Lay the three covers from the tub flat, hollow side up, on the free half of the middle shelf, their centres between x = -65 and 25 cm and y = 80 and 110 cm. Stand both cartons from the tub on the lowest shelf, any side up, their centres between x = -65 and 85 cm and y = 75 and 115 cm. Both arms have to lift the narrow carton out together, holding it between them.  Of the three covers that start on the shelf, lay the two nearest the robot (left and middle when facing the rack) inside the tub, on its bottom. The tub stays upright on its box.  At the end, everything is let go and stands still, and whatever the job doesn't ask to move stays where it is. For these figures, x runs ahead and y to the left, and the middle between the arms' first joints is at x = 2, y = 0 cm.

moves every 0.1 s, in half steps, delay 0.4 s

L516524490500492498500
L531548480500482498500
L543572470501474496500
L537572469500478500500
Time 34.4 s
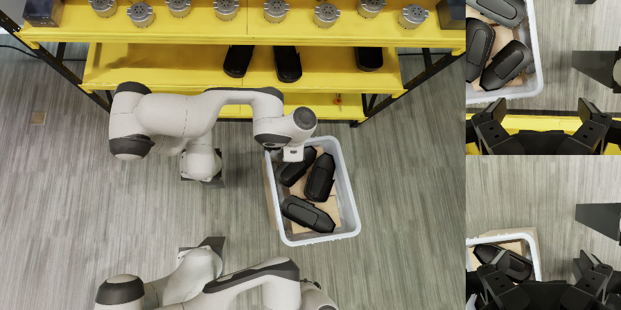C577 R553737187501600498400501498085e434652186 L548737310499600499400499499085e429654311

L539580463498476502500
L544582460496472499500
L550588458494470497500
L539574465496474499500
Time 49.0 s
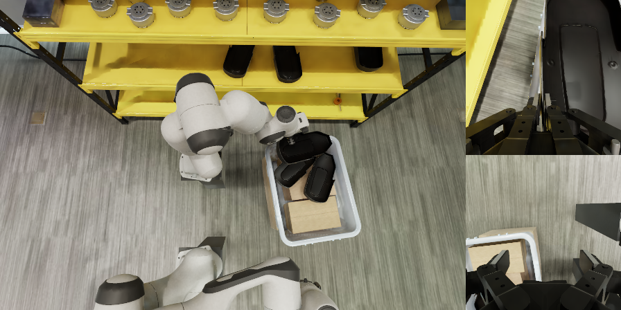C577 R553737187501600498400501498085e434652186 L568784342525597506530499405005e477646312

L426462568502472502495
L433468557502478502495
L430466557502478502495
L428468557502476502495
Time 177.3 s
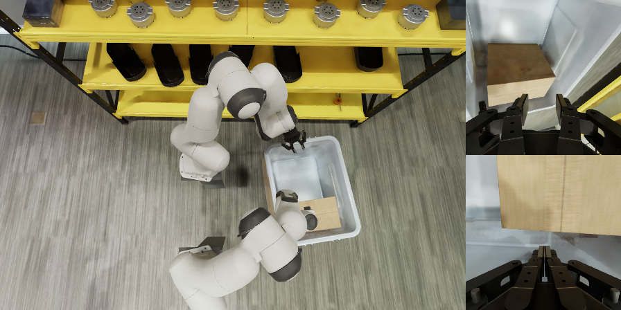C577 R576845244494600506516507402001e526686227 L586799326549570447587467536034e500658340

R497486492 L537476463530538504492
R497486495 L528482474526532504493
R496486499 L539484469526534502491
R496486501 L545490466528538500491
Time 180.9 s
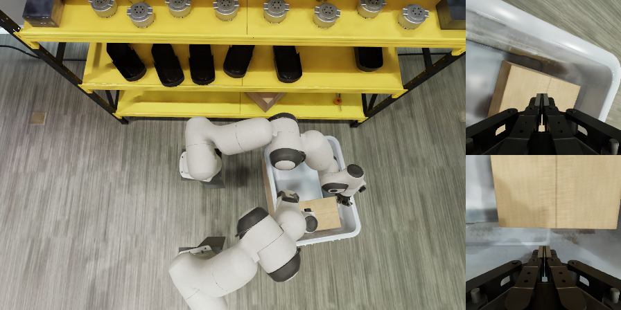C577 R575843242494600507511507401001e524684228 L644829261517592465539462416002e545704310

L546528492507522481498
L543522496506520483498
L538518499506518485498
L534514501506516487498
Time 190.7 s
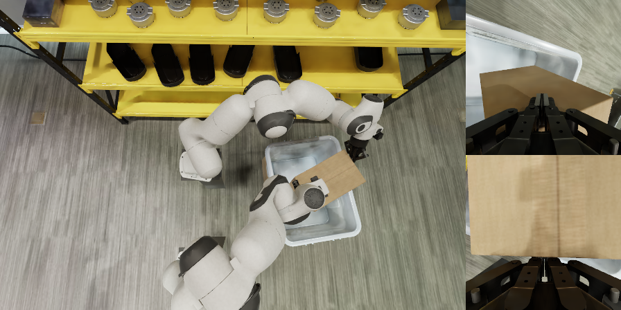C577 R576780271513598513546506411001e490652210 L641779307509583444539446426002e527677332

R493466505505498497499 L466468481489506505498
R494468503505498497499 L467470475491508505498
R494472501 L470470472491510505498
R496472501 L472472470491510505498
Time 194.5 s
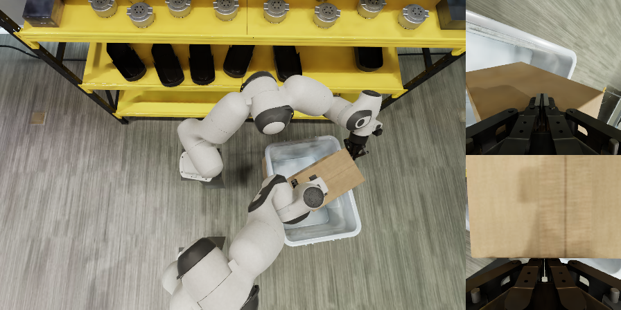C577 R574778272512598513549506413001e489651209 L639774310510580441540442429002e524674335

R496456526509476495499 L402490507488482498498
R496456528509476493499 L398490504488482498498
R496454532511474493499 L397488500488480498498
R495450538511470491499 L390488505486478496498
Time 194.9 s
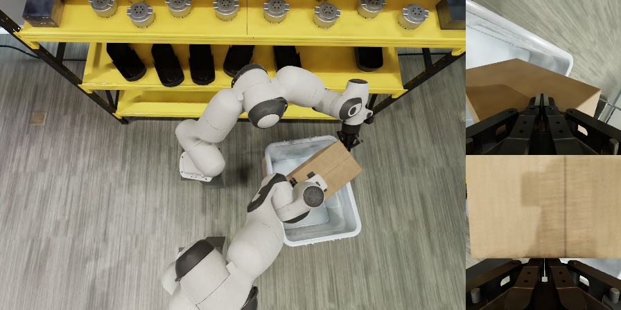C577 R573776274511598515559506420001e488650208 L632771320517576437547437437002e518669338

R492450543511468491499 L381490512486476496498
R489450547513466492499 L377492515486474496498
R489452549513466492499 L377492513488474496498
R487452549513466492499 L378494509489474494498
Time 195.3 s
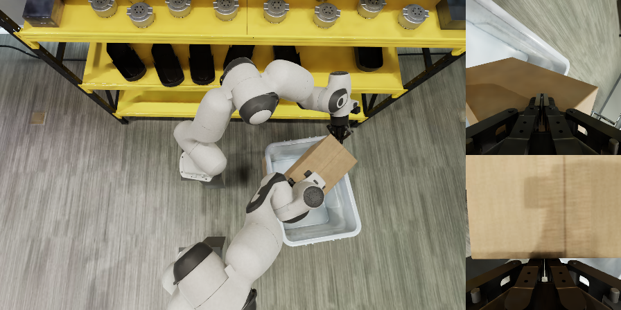C577 R571775275509598517569506428001e487650207 L624770328526572436552434446002e509663338

R487450553513468492499 L380494508491474495498
R484450554513468492499 L380496506491474495498
R482448560515468494499 L380494504491476495498
R481446562515466494499 L382492504491476493498
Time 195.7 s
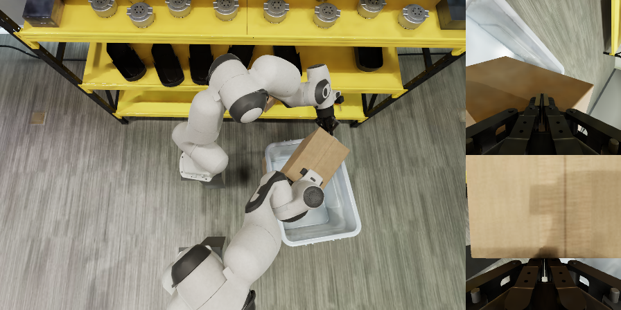C577 R568773278507598520579507440001e486649206 L612768338538567437556429458002e500657337

R479444566515466494499 L387490502491476493498
R478442570515466494499 L389488501491476493498
R476442573515466496499 L389488501493476493498
R473442575515468496499 L391488499493476491498
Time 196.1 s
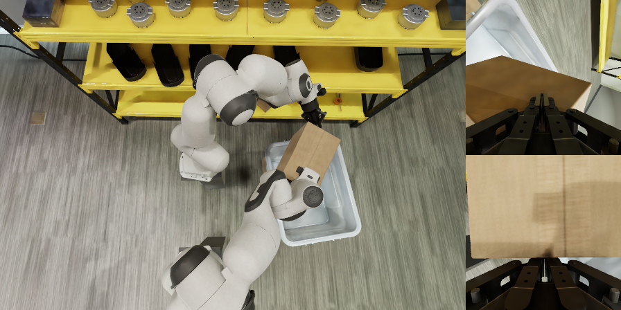C577 R566773280505597523588507452001e486649206 L600767347550564442560426469002e492652332

R469444576515468496499 L393488497493476491498
R467444578514468498499 L394488493493476491498
R463446578514468498499 L398486492493476491498
R460448581514468498499 L398486490495476489498
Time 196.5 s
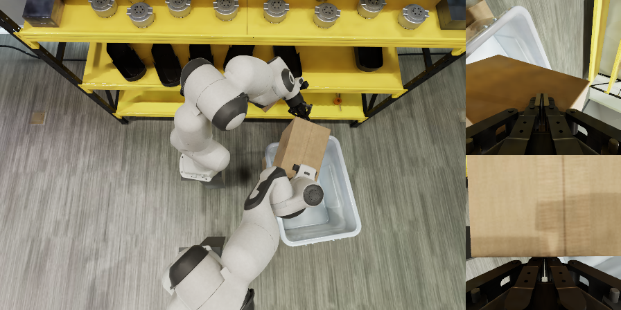C577 R564771284502597525594507467001e486649206 L586766355559561448561424480002e484648327

R456448583514470500499 L400484490497476490498
R452452584514470500499 L403484489497476492498
R450454586514470502499 L405484489497478492498
R447458588514470502499 L407484489497478490498
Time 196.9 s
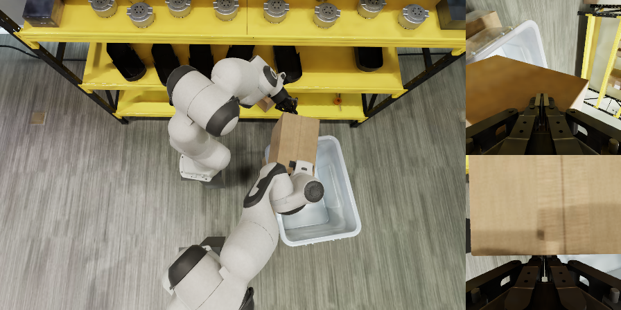C577 R562769289499596528598506482001e485649206 L572765363568559456562422490002e478646321

R445460587512468502499 L407486489499478490498
R443466591512468502499 L407490489499478490498
R441472593510468503499 L409492489499480490498
R438478594510468503499 L411492490499480492498
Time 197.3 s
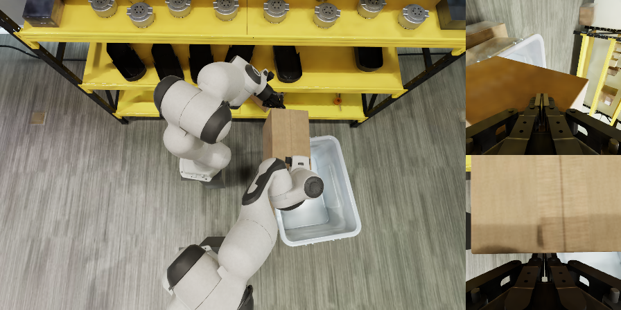C577 R558766294496595530600506496001e485649207 L558763369574558466561421500002e472645314

R448484582507476505499 L439494477499490492498
R446490583507476505499 L439496477501492494498
R442492585507474505499 L434498481499492492498
R434492594509472505499 L423502487499488492498
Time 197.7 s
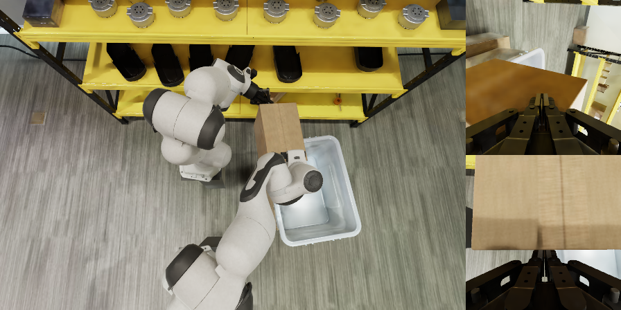C577 R554763301492594532599505510001e485649208 L544762375580556477559419509002e467645308

R440490583507478507499 L442502480499492492498
R436492586507476507499 L440504482501492492498
R433494588507474507499 L440506484501492492498
R426496595509470507499 L429508488501490492498
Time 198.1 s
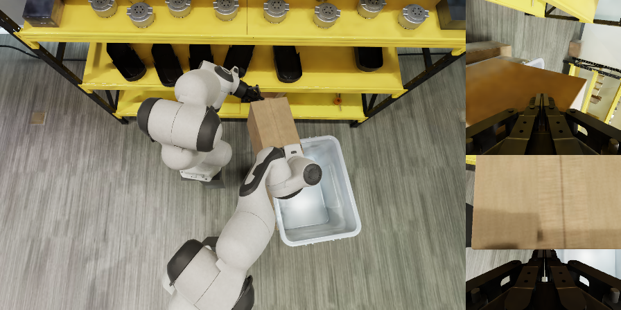C577 R551763306488594533598505520001e485651211 L533762379583554485556419515002e464645304

R432496583507476507499 L448506481501494492498
R429500587507476509499 L448512485501494490498
R425502591507476509499 L445518486499494490498
R420504598507472509499 L434526493499492490498
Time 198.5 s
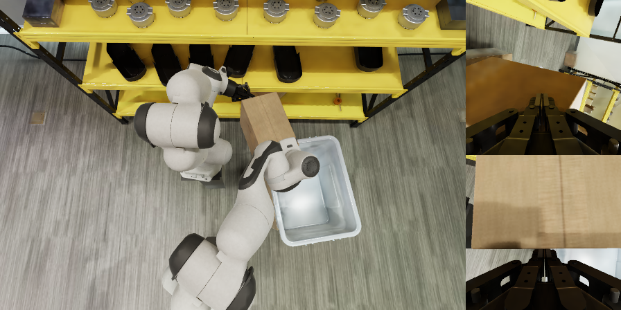C577 R548764313485593532595505530001e486652215 L522763384585553492553418520002e463645304

R425500587507478509499 L452526485499496492498
R421506588507476511499 L451534489497496492498
R417510591507474511499 L450540493497496490498
R410514599508472513499 L441546500497494490498
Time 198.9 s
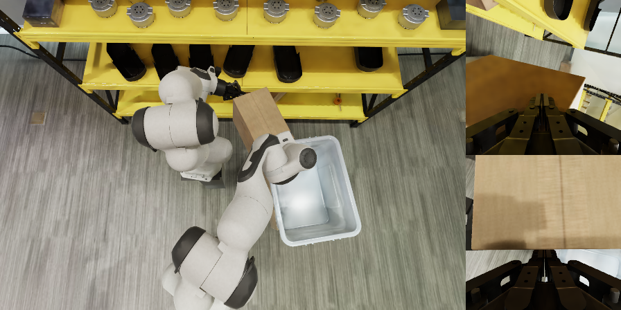C577 R544766320482593532592504540001e487654219 L511763387586551500549416524002e461645304

R417508589509478511499 L456542494497498492498
R415518589508478513499 L458554494497498492498
R413526587506478513499e518534543 L458562494497498492498
R409534590508476513499e520540545 L452572497499496492498
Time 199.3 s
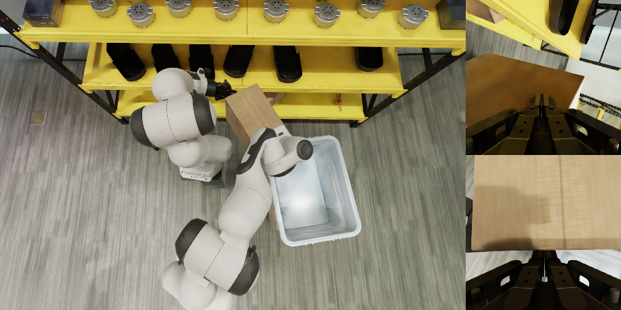C577 R540770326479593530587504549001e489657224 L501765391587548507544415527002e460645308

R414522579506480513499 L467562491499498492498
R421534572509484511499 L477576489499500492498
R426546565509486511499 L489588488499500494498
R427558561511488512499 L491602491501498494498
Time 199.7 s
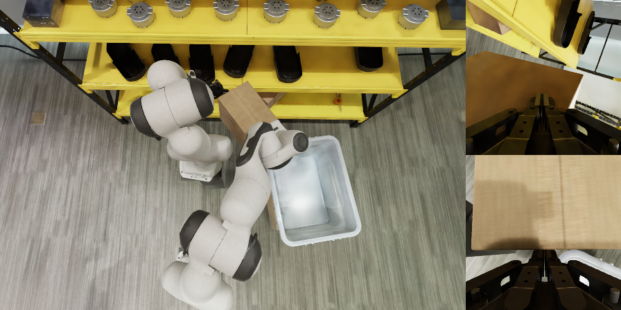C577 R536775334475592529583505556001e491662230 L491770394588546513541414530002e459646318

R430544555509490511499 L496588487
R434550553509492511499 L500596484501500494498
R436554552511492512499 L502602484503500494498
R438562552511494512499 L504612484505498495498
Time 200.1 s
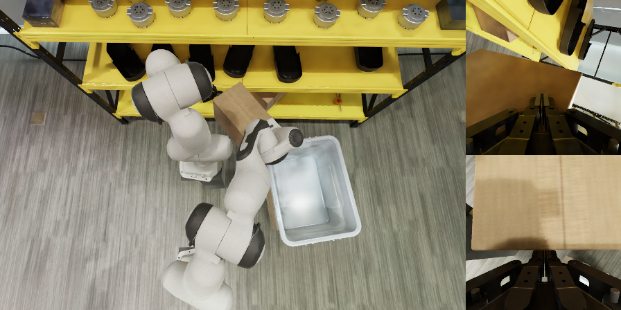C577 R532784338472592528579506561001e493667236 L484778397588544515538413531002e458648331

R439546548511494512499 L507598481
R443550551509490511499 L509606481505500495498
R446552555509486511499 L508610485507500493498
R449558562509484511499e536564529 L508618487510498489498
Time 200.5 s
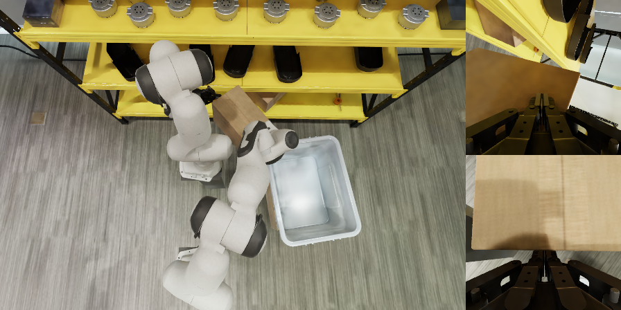C577 R531796340471591528578506563001e496673241 L482789398589541518535411530002e457654347

R449542560509486511499e533554523 L508606485507500493498
R453548562509484509499 L506612485509498491498
R455552564507480509499 L508618487514498490498
R456558569507476507499 L508624489516496488498
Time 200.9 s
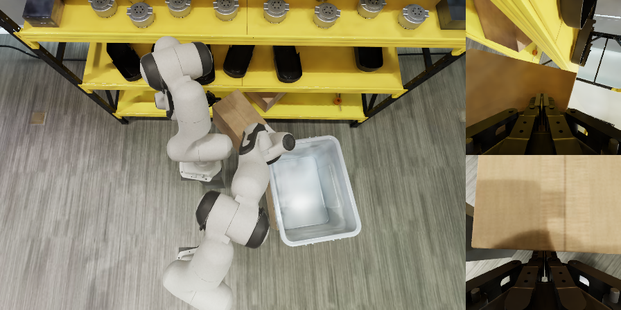C577 R530808341469591527576506565001e499679245 L482799398591537521530409528002e456663361

R455542564507480507499 L506608487513498492498
R446544567509482507514 L501614492513498494498
R440546570511484508513e526572518 L500616500513496494498e478630559
R433552578513484508513e526580516 L497620510515494494498
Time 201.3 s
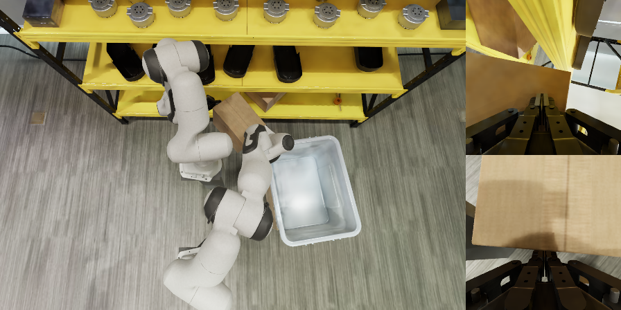C577 R530819343467591526572506569001e503689249 L481810400592528526522405524002e451676374

R438536572513488508500 L499606504512498498498
R435536578513492510513 L497608508510498499498
R432534585515494510513 L494608515510496501498
R424536595517494510512 L488612527512494502498
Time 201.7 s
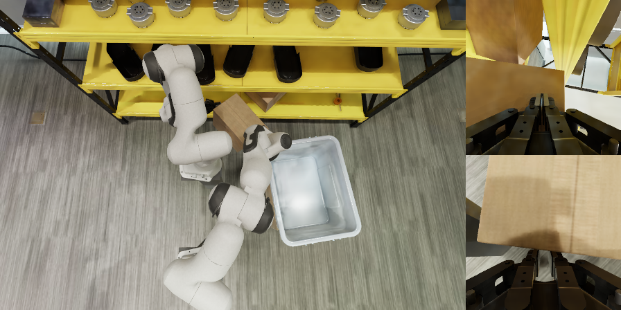C577 R530831347467591524567505574014e505699253 L480821403593519531514403518002e445692382

R427526587517494508500e509572509 L489600519510496503498
R423526592517494508512e503578510 L489598525509496505498
R420526598519496511512 L487598533507494505498
R416524608518500513512 L486598542507494505498
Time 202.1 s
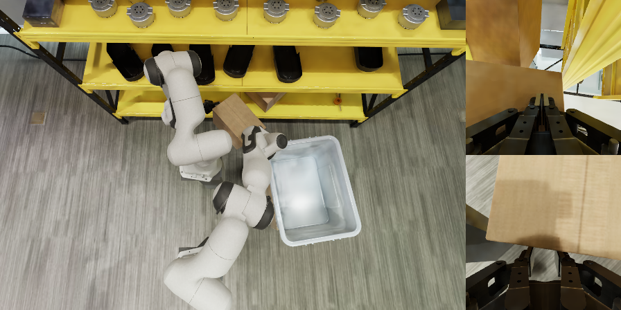C577 R526841351466590526566504575027e508709255 L478831409592512536508401513002e441706386

R428508595517500510500 L492586525503496506498
R428508599517504508511 L492586529501496506498
R423508606517508508510 L491586537501494506498
R418506610517508508509 L488584543499492506498
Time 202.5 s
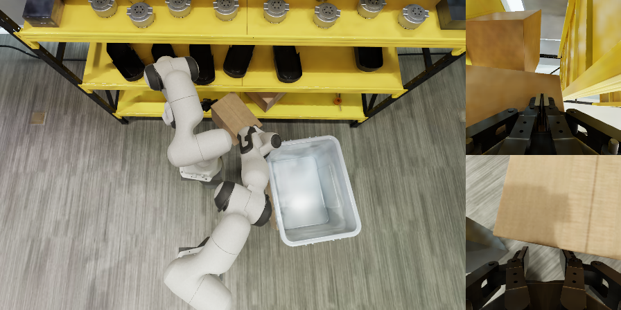C577 R521850358465589530565500576039e508720257 L475839418591507541504400508002e437716387

R416506613517510508500 L487584549499492506498
R418506612517510510500 L490586545499492506498
R432494596515508510500 L495578523497494508498
R435488588515508510500 L500574516495494507498
